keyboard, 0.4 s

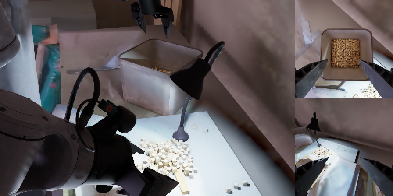R 12 370 416, 66 57 49, 59 1 -81, 82. L 23 431 1120, 16 96 23, 82 0 -57, 82. Camera 655, 0 51 86, 100 0 0

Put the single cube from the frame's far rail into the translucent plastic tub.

esc
